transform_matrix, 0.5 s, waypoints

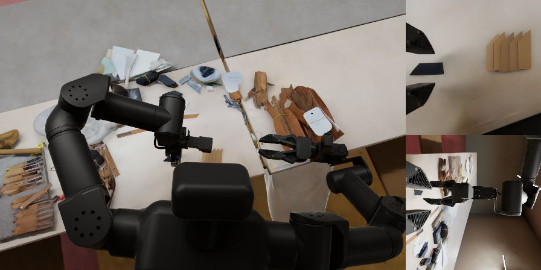R 345 -172 182, 0 100 0, 100 0 0, 33. L 311 119 46, 0 0 -100, -100 0 0, 46. Camera -45 8 1295, 34 2 -94, 10 -99 2
right matrix: 0.001 1.000 -0.001 0.345 0.000 0.001 1.000 -0.172 1.000 -0.001 0.000 0.182; gripper: 0.033
left matrix: -0.004 -1.000 -0.003 0.311 -1.000 0.004 -0.003 0.119 0.003 0.003 -1.000 0.046; gripper: 0.046

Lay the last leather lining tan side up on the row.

right matrix: 0.002 1.000 0.000 0.345 0.000 0.000 1.000 -0.172 1.000 -0.002 0.000 0.182; gripper: 0.034
left matrix: 0.003 -1.000 -0.003 0.312 -1.000 -0.003 -0.003 0.118 0.003 0.003 -1.000 0.033; gripper: 0.033
